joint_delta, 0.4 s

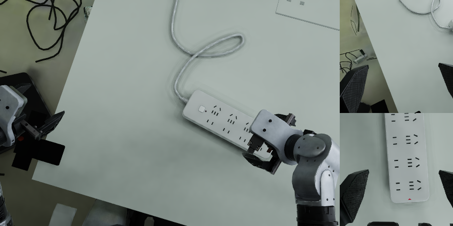R joints -32 -41 16 8 -10 30 74, 291 -146 84, 15 51 -85, 96 -29 0, 82. L joints 5 27 43 -28 4 50 -72, 233 272 155, 75 -33 -57, -38 -92 3, 82. Camera 140 -5 915, 18 5 -98, 29 -96 0

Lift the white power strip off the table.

R447517540578494454498500
